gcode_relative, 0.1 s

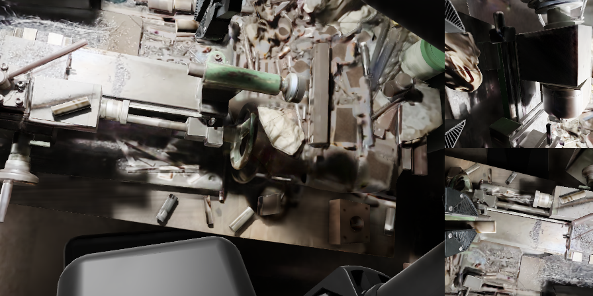R 430 -78 357, -14 15 -98, 99 5 -13, 18. L 259 436 240, 74 -32 -59, -39 -92 1, 108. Camera 160 1 858, 18 -19 -97, -4 -98 18

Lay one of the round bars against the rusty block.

T1 G91 G1 X1.0 Y-3.7 Z3.1 A0.4 B-0.4 C0.2 S0.0
